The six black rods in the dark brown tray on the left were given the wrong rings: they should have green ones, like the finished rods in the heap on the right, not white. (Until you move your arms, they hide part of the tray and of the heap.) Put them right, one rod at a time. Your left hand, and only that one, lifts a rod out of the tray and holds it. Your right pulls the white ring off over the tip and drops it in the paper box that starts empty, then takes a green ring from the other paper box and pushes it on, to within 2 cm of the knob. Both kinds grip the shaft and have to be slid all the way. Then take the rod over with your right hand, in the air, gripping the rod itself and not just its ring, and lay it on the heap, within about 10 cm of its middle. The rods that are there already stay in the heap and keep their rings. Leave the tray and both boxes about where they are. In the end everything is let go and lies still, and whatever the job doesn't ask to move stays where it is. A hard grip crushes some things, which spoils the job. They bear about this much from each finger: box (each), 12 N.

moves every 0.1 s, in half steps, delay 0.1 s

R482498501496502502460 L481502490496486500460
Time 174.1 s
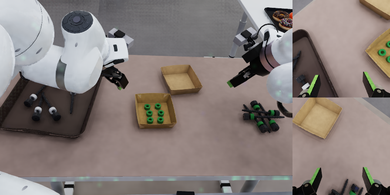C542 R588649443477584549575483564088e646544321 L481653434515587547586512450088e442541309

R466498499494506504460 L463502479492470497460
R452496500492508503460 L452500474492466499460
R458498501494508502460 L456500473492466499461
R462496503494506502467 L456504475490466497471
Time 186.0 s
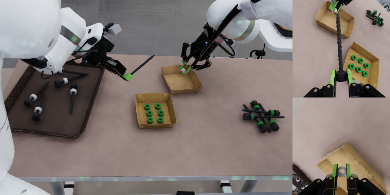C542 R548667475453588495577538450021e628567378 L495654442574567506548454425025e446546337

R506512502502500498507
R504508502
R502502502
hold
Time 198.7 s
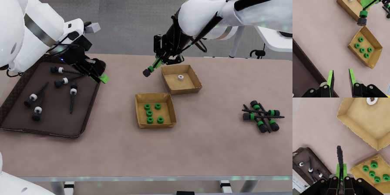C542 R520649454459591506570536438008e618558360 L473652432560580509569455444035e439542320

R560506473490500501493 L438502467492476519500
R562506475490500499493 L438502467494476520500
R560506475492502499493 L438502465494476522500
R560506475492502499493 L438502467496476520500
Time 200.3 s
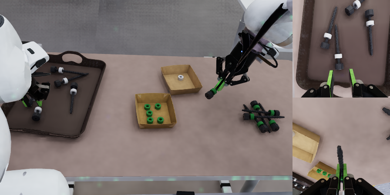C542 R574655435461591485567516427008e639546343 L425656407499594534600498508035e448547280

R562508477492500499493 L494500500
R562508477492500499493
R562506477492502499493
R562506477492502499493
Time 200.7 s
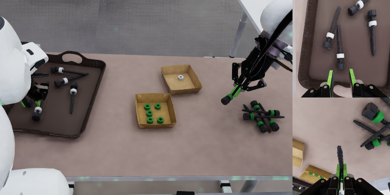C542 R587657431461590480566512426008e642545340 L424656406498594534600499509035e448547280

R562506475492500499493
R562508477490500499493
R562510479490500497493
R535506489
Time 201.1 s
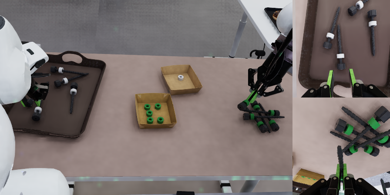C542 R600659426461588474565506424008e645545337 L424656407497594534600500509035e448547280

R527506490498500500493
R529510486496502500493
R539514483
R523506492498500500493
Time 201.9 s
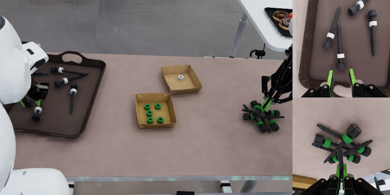C542 R611662422461587470564502423008e647545337 L423656407497594534600500509035e449547280

R510508495
R512506497498500500493
R512506497
R510506497496498500493
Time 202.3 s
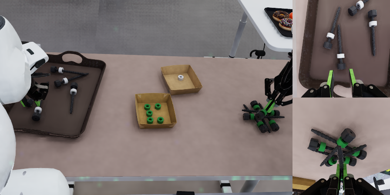C542 R614663421461587469564501423008e647545337 L423656407497594534600500509035e449547280

R506506498
R504502502
hold
hold
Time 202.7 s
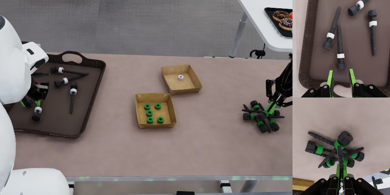C542 R615664420461586468564500423008e647545339 L423656407497594534600500509035e449547280

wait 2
R500506500
R500512500
R500514502
R498514502
R496514502
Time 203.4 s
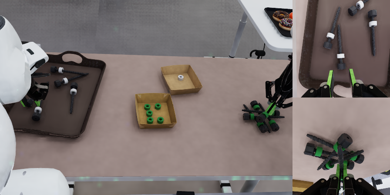C542 R616666420462586467564499423008e647545339 L423656407497594534600500509035e449547280

R498512502
R498514502
R498514502
R498514502
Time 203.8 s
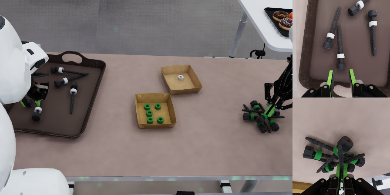C542 R615668420462586467564499424008e646545341 L423656407497594534600500509035e449547280

R498508502
R498502502
hold
hold
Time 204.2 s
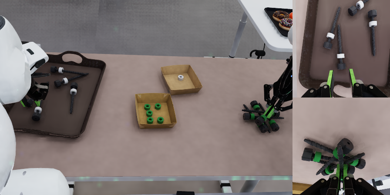C542 R615669420462586467564500423008e646546341 L423656407497594534600500509035e449547280

hold
hold
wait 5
R500500500500500500514 L500530502
R500500500500500500512 L500560504
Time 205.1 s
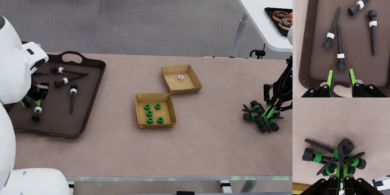C542 R615669421462586468564500423008e646546341 L423657407497594534600500509035e448546281

R500486500500500500511 L499574508
R498470498 L501562508
R492448499 L502540506
R488440499 L502532504
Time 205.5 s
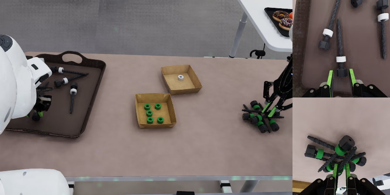C542 R615666421461586468564501423019e646545340 L423670408497594533600500509035e445543294

R466452503502498500515 L502516504
R449468506504496502515 L500510502
R435480509504496504513 L500502500502500500465
R435480513504498504500 L502502500502500500465
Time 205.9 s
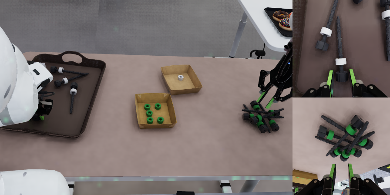C542 R607657422461587469566503425032e646545336 L423673408497594534600500509034e444542299

R435480513504496504500 L502496500500500500468
R433482513506496504500 L502492500500500500475
R435484513504496504500 L504462500500500498475
R437484513504496504500 L504436498500500498475
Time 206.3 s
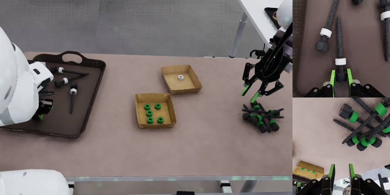C542 R593653424459586472568509427034e644545337 L423672409497594534600500509025e444542298

R461490509 L504450496
R459492509502500502500 L518464503496506494490
R449490510504498504500 L533468515495512490490
R427488514506496504500 L554458528495518482490
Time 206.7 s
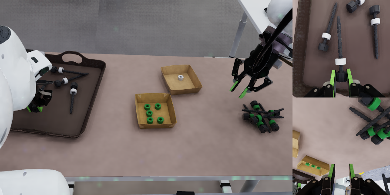C542 R583651426457586473569512429034e642545339 L426662409500594533600498506025e445544289

R427490514504496504500 L560468527494522479490
R435492515504496504500 L564490527494524479490
R433490515504496504500 L564492533496524480490
R431492513504496504500 L566496533498524478490
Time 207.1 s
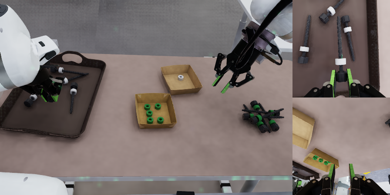C542 R568649429455586475571517432034e639546342 L438657415517595527598485491025e439543291

R431492513504496504500 L566500531498524478490
R433492515506496504500 L564500531500524478490
R431490515506496504500 L566498533502524478490
R431490513504496506500 L566496533504524478490
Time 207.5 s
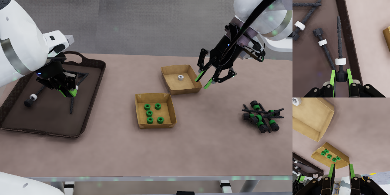C542 R555648431453585477572522434034e635548346 L450657420532592522593473476025e435542301

R431492515504496504500 L566496533504524478490
R433492515504496504500 L566494533506522478490
R429490513504496504500 L564494533508522479490
R431490513504496504500 L566494533510522479490
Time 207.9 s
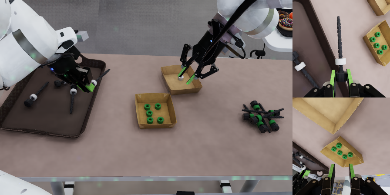C542 R541646434451584478573527438034e630550351 L464656427549585517583461460025e435541312

R433490517504496504500 L566494535512522479490
R431492515504496504500 L564496535514522479490
R431492515506496504500 L564494533514520479490
R431492513506496504500 L564494533516518479490
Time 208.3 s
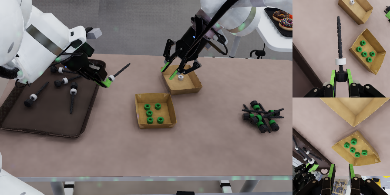C542 R526644437448583479574532441034e625553356 L477656433563576514568454443025e439542323

R433490513504496504500 L566494535518518479490
R463494511 L539498521511510489490
R467496512502498500500 L531496520509508491490
R463494507504498500500 L535490517511510487490
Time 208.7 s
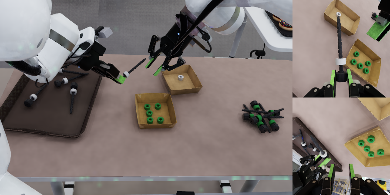C542 R513643439446582481575536444034e619558360 L490655440573567513555453431025e444545332

R453492506 L542494521511510485490
R473500506500500500500 L523502516507504492490
R485498507500498502500 L508494507
R484496505 L500494498
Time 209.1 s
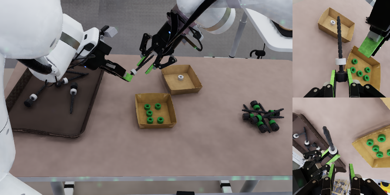C542 R506642440445582482575538445034e617560363 L496655443578561512548453426025e447546337

R478496502502498502500
R482498503
R486498503 L500496502
R486496503
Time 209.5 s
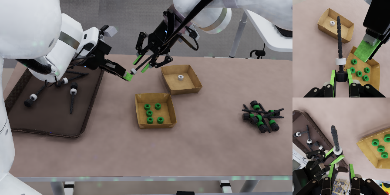C542 R503642441444581483575540447034e615561364 L496654442579561512548453426025e446546336

R486498505500498500500
R486498503
R492498501
hold
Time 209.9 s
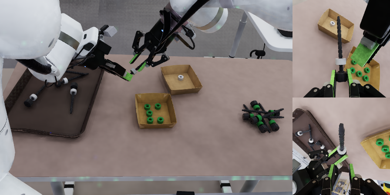C542 R500641442444581483575540447034e614563365 L496654442579560513548453426025e446546336

hold
hold
hold
hold
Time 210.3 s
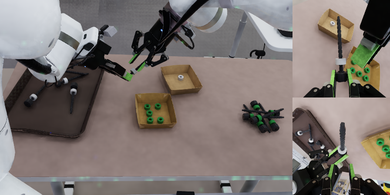C542 R500641441444581482575540447034e614563365 L496654442579560513548453426025e446546336

hold
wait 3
R499524516500502502500
R498550532500504504500
R493558536500502506500
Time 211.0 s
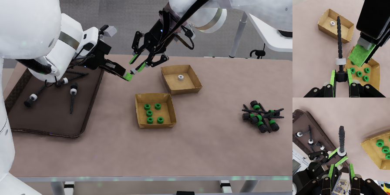C542 R500642442444581482575540447034e613563365 L496654443579560513548453426025e446546336

R492544527500502506500
R491514513
R496508506
R496504502500498500466
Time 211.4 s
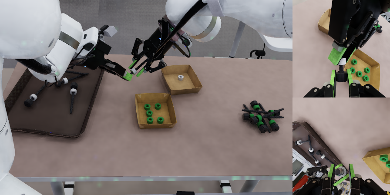C542 R499652448442579483573541445034e611569371 L496654443579560513548453426025e446546336

R498502502500500500466
R502498504500500500469
R508494505500500500478
R525486520500500500479
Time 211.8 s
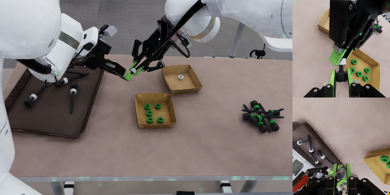C542 R499652449442579483573541445021e611569371 L496654443579560513548453426025e446546336

R539480535500500500479
R549474544500500500479
R549474542
R547476542
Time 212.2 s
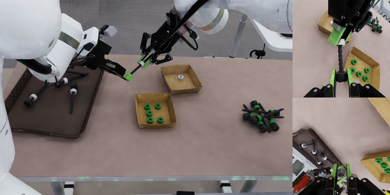C542 R506648456442579483573541445021e614569373 L496654443579560513548453426025e446546336

R549476542
R549476542
R545478542
R545494536502498498490
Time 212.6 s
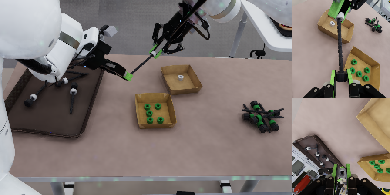C542 R517643465442580483573541445021e617569375 L496654443579560513548453426025e446546336

R544508529504498496490
R543532517506500494490
R541546509509500493490
R544556505511500491490
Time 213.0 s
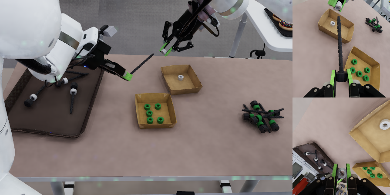C542 R525645471444581484574540446021e619570377 L495654443579560513548453426025e446546336

R544552505511500489490
R542546507511500491490
R534542505511500493490
R524532502506500494490
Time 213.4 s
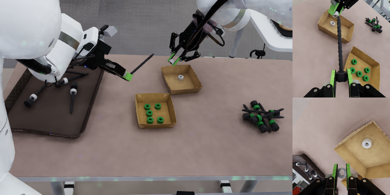C542 R535658473451587491577538449021e620568376 L496654443579560513548453426025e446546336

R516528501504500494490
R510524503504500496490
R510526503506500496490
R508522501
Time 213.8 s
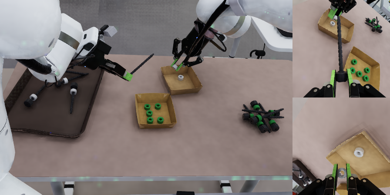C542 R539663473454589494579537451021e620568375 L496654443579560513548453426025e446546336

R506514500504500496490
R506510500
R502508500
R504510500502500498514
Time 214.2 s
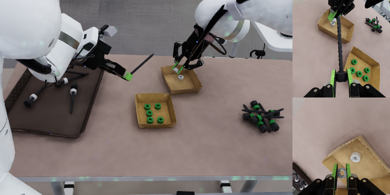C542 R540666473456590495580537452021e619568375 L496654443579560513548453426025e446546336

R504512502502500498507
R504514502502500498507
R500508502
hold
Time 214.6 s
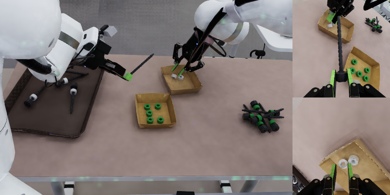C542 R541669474457590496580536452028e619568376 L496654443579560513548453426026e446546336

hold
hold
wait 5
R491482481509500493500
R485466465517500483500
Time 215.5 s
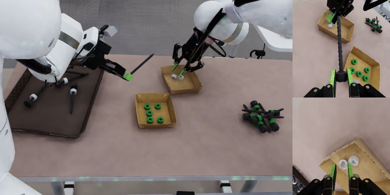C542 R540668474458591497580536453028e619568374 L496654443579560513548453426025e446546336

R474462446522502478500
R478474446520502477500
R484496453520502477500
R480498452520502477500
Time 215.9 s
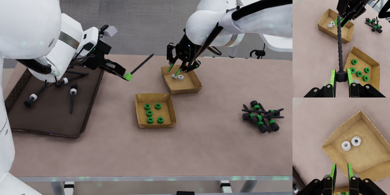C542 R535662463471595510585530458028e617561363 L496654443579560513548453426025e446546336

R474500444522502478500
R476502444522502478500
R478504446522502478500
R476502448522502478500
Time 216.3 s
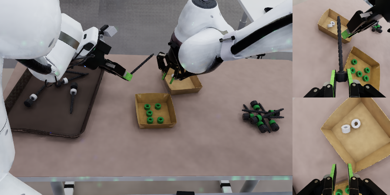C542 R530662453485596523589524461028e614558356 L496654443579560513548453426025e446546336

R474500448522502478500
R476500446520502477500
R476500448520502477500
R476498450522502480500
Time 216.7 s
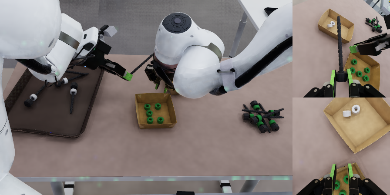C542 R524663439502592539593513464028e609557348 L496654443579560513548453426025e446546336

R475500456521502482500
R479502462517502483500
R484500473513502485500
R491498489507502492500
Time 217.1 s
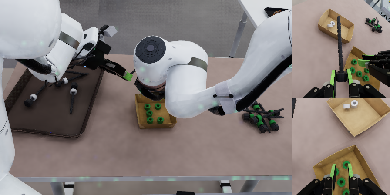C542 R519663429513586550594506465028e605558343 L496654443579560513548453426025e446546336

R493498489506500494500
R493500491506500494500
R489500483509502493500
R489502487507502492500
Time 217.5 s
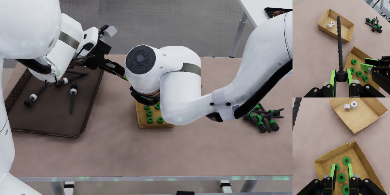C542 R518663426517583554594503466028e603559342 L496654443579560513548453426025e446546336

R492500493506500494500
R492500493504500496500
R493498489504502494500
R493500489504502494500
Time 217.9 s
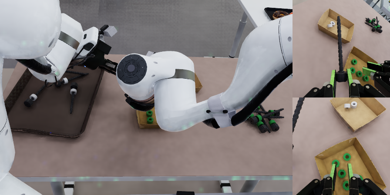C542 R516663423520580556594501466028e601560340 L496654443579560513548453426025e446546336

R494500496
hold
R502498506
hold
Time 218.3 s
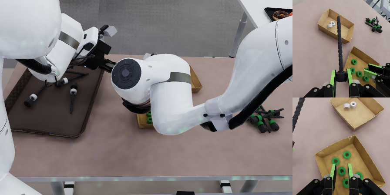C542 R516663422522579557594499465028e599561340 L496654443579560513548453426025e446546336

hold
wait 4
R498528500
R498554500
R496560500
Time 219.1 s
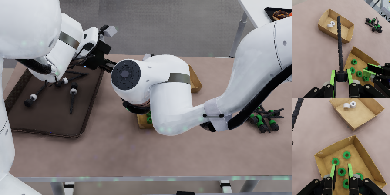C542 R516666422522579558594499465028e599561340 L496654443579560513548453426025e446546336

R498540502
R498514502
R500512500
R500510500
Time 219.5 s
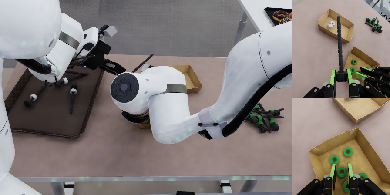C542 R515673422522579558594499465028e595564341 L496654443579560513548453426025e446546336

R500504502
R498498502500500502472
R498498500500500502472
R500482500500500500474
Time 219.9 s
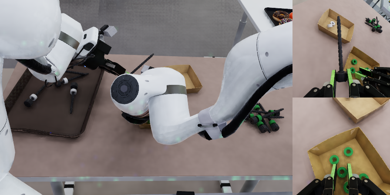C542 R515674423522579558594499465023e595564341 L496654443579560513548453426025e446546336

R502464500500500500479
R504444506496500506479
R505440508489500509479
R512444523483498517490
